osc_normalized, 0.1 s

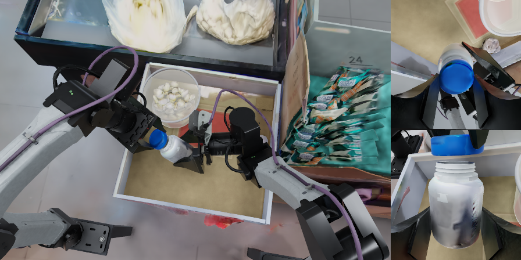R 250 53 118, -15 97 -19, 97 11 -22, 62. L 261 113 186, 17 -29 -94, 83 -47 29, 46. Camera 74 -20 857, 31 5 -95, 17 -99 0

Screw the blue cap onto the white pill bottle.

[0.000, 0.000, 0.000, 0.000, 0.000, 0.000, 0.50, -0.002, -0.005, 0.001, -0.041, 0.013, 0.011, 0.18]
